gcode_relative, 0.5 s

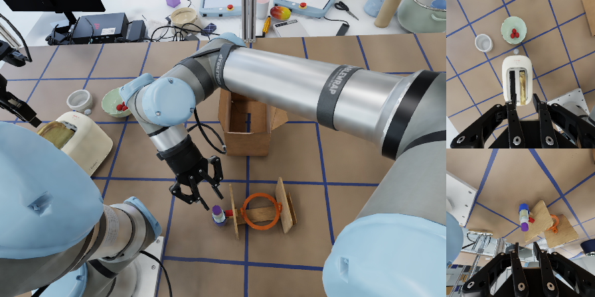R 189 84 182, -48 -43 -76, 67 -74 0, 39. L 358 567 286, 0 1 -100, -41 -91 -1, 41. Camera 1 -2 775, 49 10 -87, 6 -100 -8

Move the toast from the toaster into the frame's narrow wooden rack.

T1 G91 G1 X0.2 Y0.1 Z5.6 A0.0 B0.0 C0.0 S38.2
T2 G91 G1 X0.0 Y0.0 Z0.0 A0.0 B0.0 C0.0 S40.9
